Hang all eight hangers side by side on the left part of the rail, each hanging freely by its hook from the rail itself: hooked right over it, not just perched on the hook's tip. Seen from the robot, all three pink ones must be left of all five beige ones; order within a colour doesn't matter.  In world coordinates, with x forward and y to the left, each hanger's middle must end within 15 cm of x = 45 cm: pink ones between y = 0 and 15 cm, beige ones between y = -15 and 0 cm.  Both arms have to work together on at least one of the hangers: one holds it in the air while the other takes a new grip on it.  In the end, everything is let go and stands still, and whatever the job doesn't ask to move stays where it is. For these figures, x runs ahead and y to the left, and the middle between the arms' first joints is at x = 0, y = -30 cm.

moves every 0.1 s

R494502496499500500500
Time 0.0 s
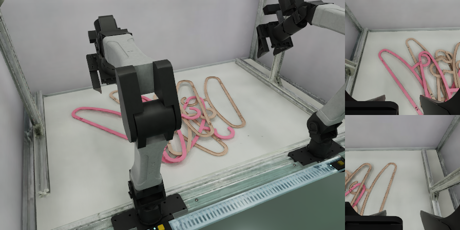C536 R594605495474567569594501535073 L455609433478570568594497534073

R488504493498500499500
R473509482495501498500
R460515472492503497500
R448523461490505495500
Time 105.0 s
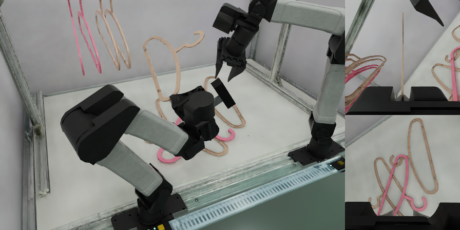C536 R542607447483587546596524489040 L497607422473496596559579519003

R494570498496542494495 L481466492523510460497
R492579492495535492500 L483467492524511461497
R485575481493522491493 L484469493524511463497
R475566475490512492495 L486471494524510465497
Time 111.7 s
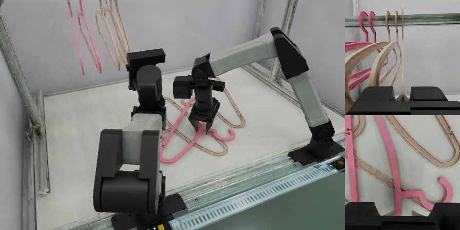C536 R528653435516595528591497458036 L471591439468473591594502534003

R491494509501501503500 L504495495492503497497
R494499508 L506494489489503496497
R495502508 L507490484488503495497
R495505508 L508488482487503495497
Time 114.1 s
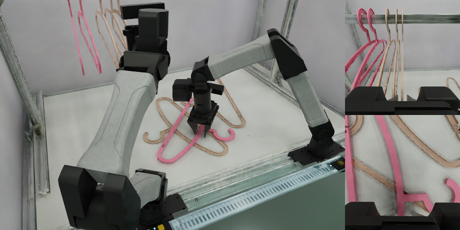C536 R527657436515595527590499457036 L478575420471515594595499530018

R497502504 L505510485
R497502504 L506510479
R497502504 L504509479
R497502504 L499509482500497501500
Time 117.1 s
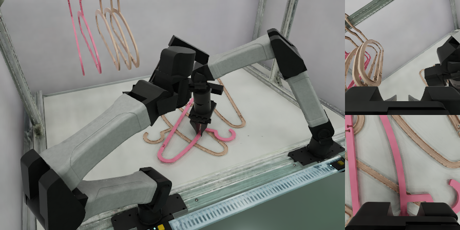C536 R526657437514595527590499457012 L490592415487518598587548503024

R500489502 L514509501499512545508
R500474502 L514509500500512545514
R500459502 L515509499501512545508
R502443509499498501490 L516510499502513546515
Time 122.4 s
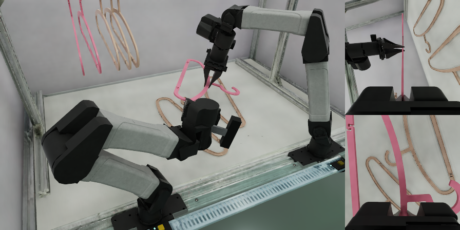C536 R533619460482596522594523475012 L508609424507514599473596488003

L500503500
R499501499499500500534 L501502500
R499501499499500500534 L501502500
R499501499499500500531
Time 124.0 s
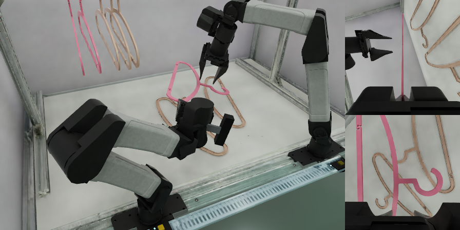C536 R532613457479595522595525484046 L503612427500516599474595484003

R519488475515461490500 L456520545505485467497
R517506487516460488490 L453515547509485461497
R514521497516461487490 L454508545514486459497
R500541511514467488494 L456494532517491462497
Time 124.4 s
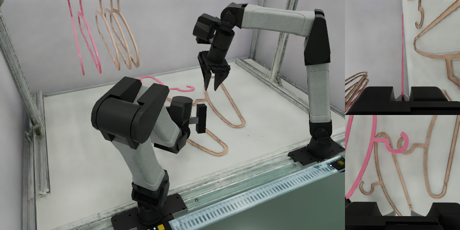C536 R536618449482596522596512527034 L480629439476525594506597476003

R484554520512471490500 L457482523519495467497
R471559524510478493500 L456472507519501474497
R467562523508482495500 L455471494517505481497
R474545518507487498500 L454474484514508486497
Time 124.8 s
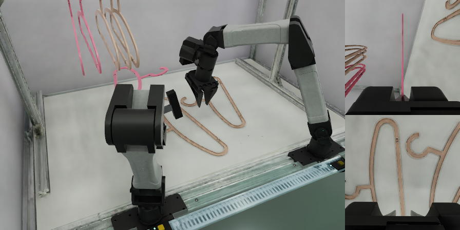C536 R530638454487597522588501547031 L458625438470516594531595494003

R480526514507491501500 L456485480508510489497
R486508511507494502500 L458497481503513490497
R492501509506496502500 L461502482501515490497
R496500507505498501500 L465504482501515489497
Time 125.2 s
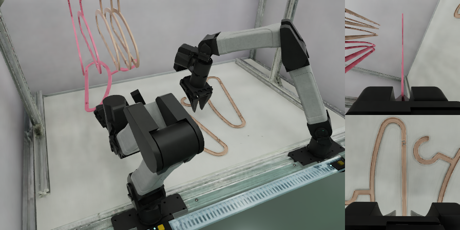C536 R527642456485596523586502552031 L435623427467513594539592501003

R497500507505499500500 L468500485503516488497
R498500506504499500500 L471499487506512486497
R499500506504499500500 L471494487509507485497
R499500505504499500500 L476495485512499483497
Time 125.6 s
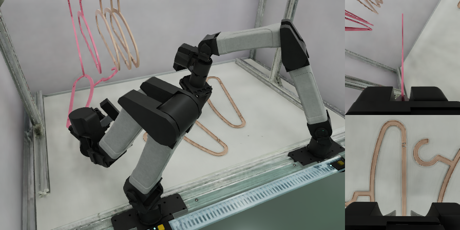C536 R526642457484596525585501552031 L422631417469518593556583502003

R499501503 L476497482514492481497
L477497482515488478497
L478499481515486476497
R502501500 L484496489517488475497
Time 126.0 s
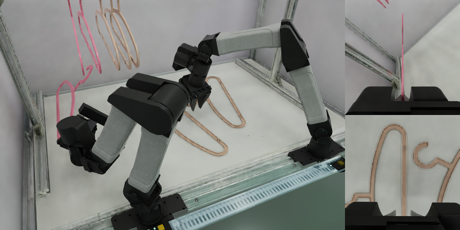C536 R526642458483595527585500553031 L417635410461518591571568517003

R502501499 L489493496518490474497
R502501499 L494488504520493473497
R502501499 L495482508522494473497
L495478510523494473497
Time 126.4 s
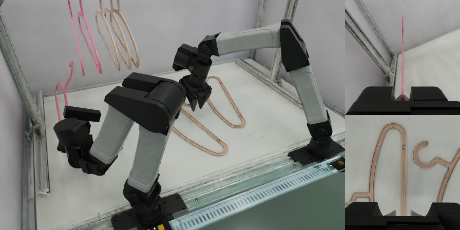C536 R526642458484595527585499553031 L418638409460517590586540531003

L495475511523494474497
L501470501524495478497
L507465492524496483497
L518454474525498491497
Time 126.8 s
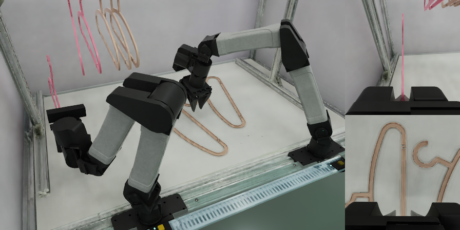C536 R526642458484595527585499553031 L419635410456511589590508543003

L532446463525502498497
L538437464522507503497
L539431472519512506497
L537424489514516506497
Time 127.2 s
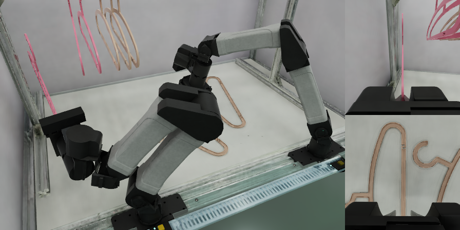C536 R526642458484595527585499553031 L426616395451488586587497549003

L534422499510518505497
L529419508506518506497
L523419510505516507497
L516440514505511505497
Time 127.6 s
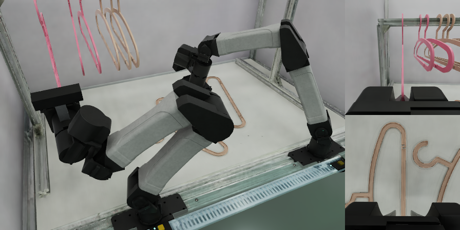C536 R526642458484595527585499553031 L432594395465479591593499536003

L512461517505508503497
L508480521505506502497
L502488521507503501497
L497491515506499502497
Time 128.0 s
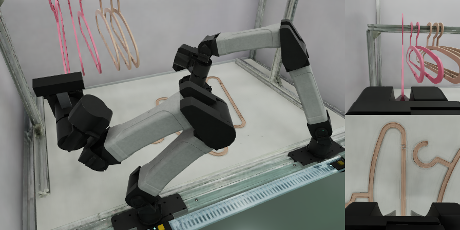C536 R526642458484595527585499553031 L435589402473475593596499527003

L494492509505497503497
L493494503503496502497
L494496502503497501497
L496497501
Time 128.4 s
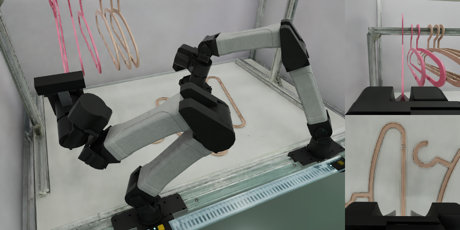C536 R526642458484595527585499553031 L434588403472472592596499529003

L497497502
L499496502
L499496502
L499497501
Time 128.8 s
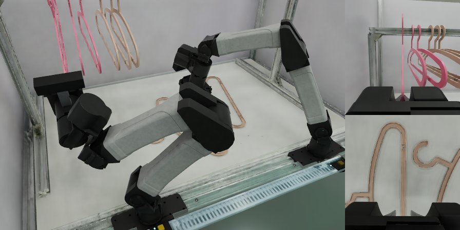C536 R526642458484595527585499553031 L434588404472471592596499529003

L499498500
hold
hold
hold
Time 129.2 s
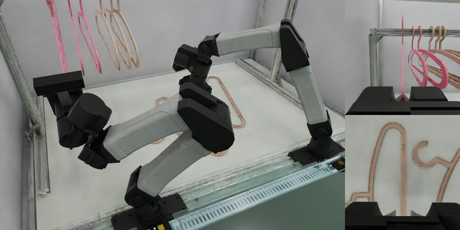C536 R526642458484595527585499553031 L433588404471471591595499530003

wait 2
R500502501 L502499502
R499504502 L502499504
R497511504500500500507 L504499507499501500497
R495517506500500500507 L504499509
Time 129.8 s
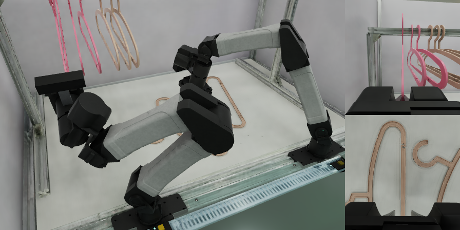C536 R527643457485595527585499553037 L434588405472471592596499528003

R494525508500500500508 L504499511499501500497
R493532509 L501499513
R493537509 L498499513
R494537510 L495498512
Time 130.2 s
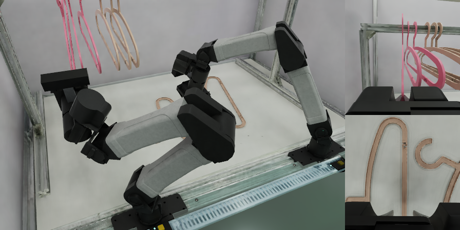C536 R525649458485595527585499553042 L436590410475472593597498526003

R495531510 L493496510
R495525510 L491495510
R495519508 L490494511
R496516507 L490494512
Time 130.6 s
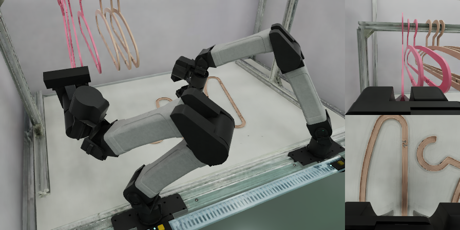C536 R524654459484595527585499553042 L435590414474471592596499526003

R497515506 L490495514
R499514506 L490496515
R500514505 L490497514
R501513505 L491496512
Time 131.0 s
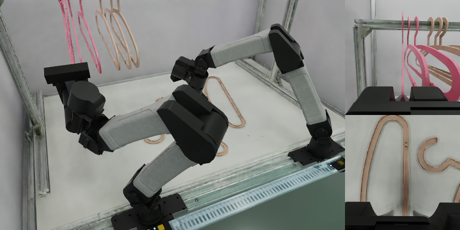C536 R524655459483595528585500553042 L433590419474471592596499527003

R501513505 L492496509
R501511504 L493495506
R500507502 L494495503
L496495502
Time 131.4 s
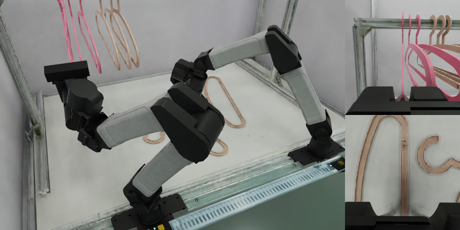C536 R524657460485595527585499553042 L432590421473471592596500528003

L497495501
L498495501
L498495501
L498496501
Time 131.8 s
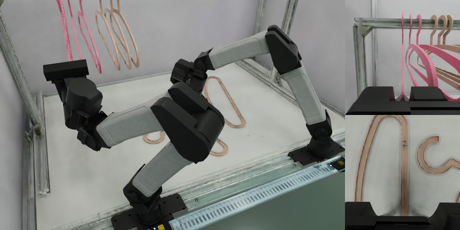C536 R524657460485595527585499553042 L431590421473472592596499528003

L499497500
hold
hold
hold
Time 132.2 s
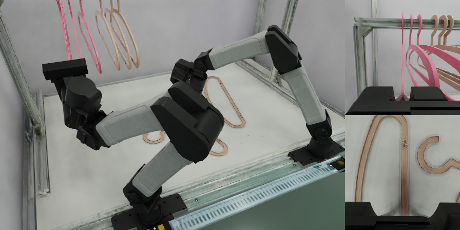C536 R524657460485595527585499553042 L431589421473472592596499528003

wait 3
L501498499499500500497
L502497498498500500497
R499501500500500500460 L504494495495500499497
R499501500500500500460 L507491491493500498497
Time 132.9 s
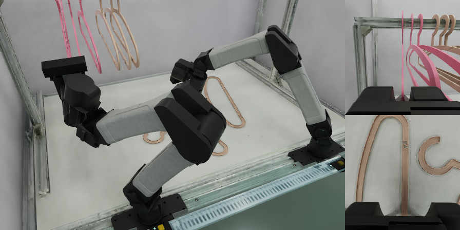C536 R524657461484595527585499553021 L431588421472474593596499528003

R501502500500500499470 L509488488490499498497
R503501499499500499488 L509491485488499496497
R503501499499500499488 L509491484487500495497
R503501499499500499488 L509490484487500495497
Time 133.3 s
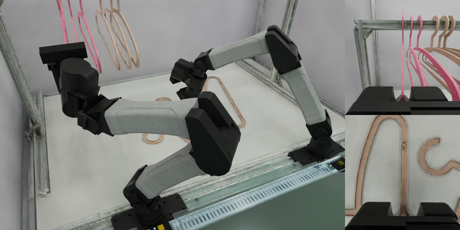C536 R523657461483595527585500553012 L433583416470485594595499530003

R503499499 L509490484487501495497
R503498499 L510490484488501495497
R503489499 L510491484488501495497
R503479499 L511493484489501496497
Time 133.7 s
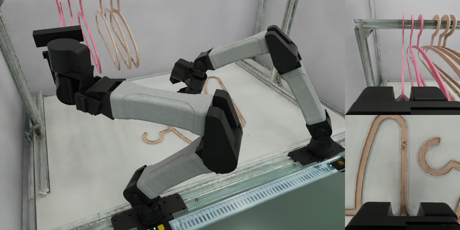C536 R523657461483595527585500553012 L435579411469497595595498531003

R502463500 L510496487490501496497
R501446500499501501490 L508500489492502496497
R499431505496504507490 L507505493494502496514
R498425509492506513490 L505509496495503496500
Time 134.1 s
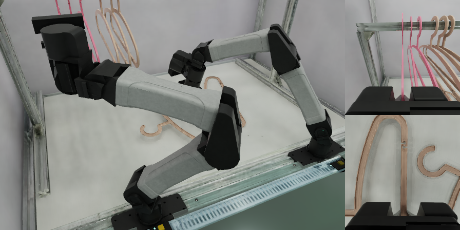C536 R521648462482595525585502553012 L437574407468504595595500532011

R501424514487510521490 L504511499497503496514
R503422518483513529490 L503510499498502496500
R500416516482515536490 L504508497499502497500
R493409512483516543490 L504508495499501497500
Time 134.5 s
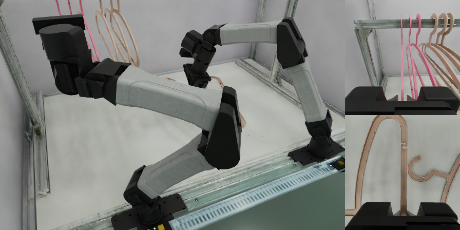C536 R523636472466593514589527536012 L437575406469506595595500532018

R477406506485514548490 L508513490499502497500
R463404502487512551490 L512518487499502497500
R455408499489509549490 L526529492500504496500
R454410497491507546490 L538541501500506495500
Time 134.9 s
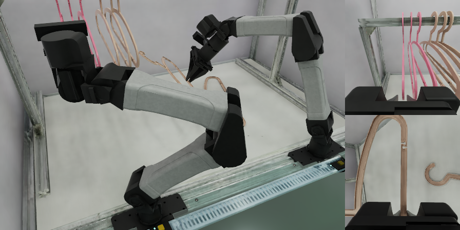C536 R515621475435575509576563516012 L440579402467506594594500533018

R464419496493504537490 L548547514498508493500
R476426496496502530490 L552544522496509492500
R488437496499501522490 L549533520491507492500
R496447495501501516490 L542525512487502492500
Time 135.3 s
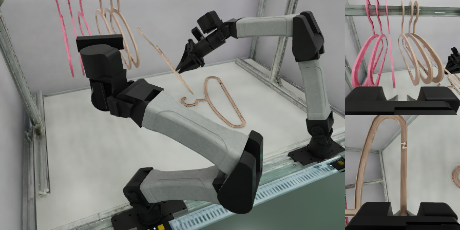C536 R506613476421561507562578509012 L459586408484508598599500516018

R501455494502501512490 L533519501482497492510
R504458494502500510490 L531510493481495494510
R505459493503500509490 L525507487481493495511
R505458493503500509490 L519512485480491493500
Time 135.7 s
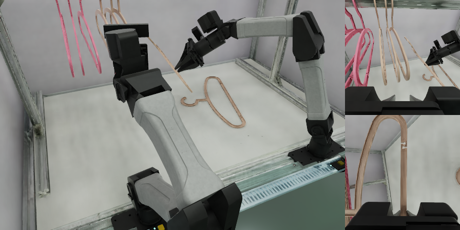C536 R505610475419558507559581507012 L478584409496523597600498504031

R505461494504500508490 L514519487481488491508
R504467496504500507490 L512520490483486490505
R503479498503500504490 L512517496490484489509
R501493499 L511511502496482489506
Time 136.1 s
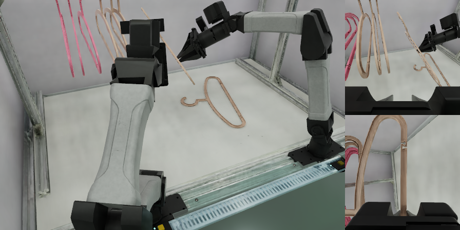C536 R506601474415552509552585510012 L488586407501535594600492501039

R500503500 L516506511504481486510
R500506501 L522502518511480484506
R500506501 L531502524517479480511
R500506501 L539503530522479477507
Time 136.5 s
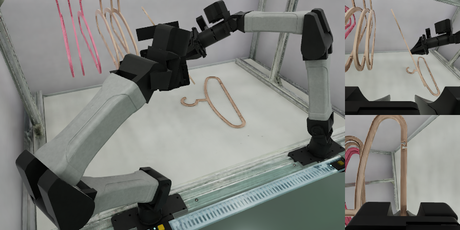C536 R506600474415551509552585511012 L502588410501530596598480505054

R500506501 L540505528525478476506
R500506501 L539504523527478474500
R500505501 L530503515525479475500
R500505501 L522501509522481475500
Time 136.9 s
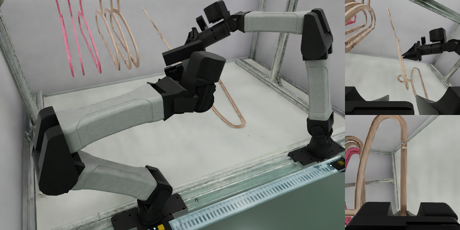C536 R506600474415551509552585511012 L517595417492512599594467512057

R500505501 L511497505517484477500
R500505501 L505497502513488480500
R500505501 L500495501509491485500
R500505501 L499498500506494489500
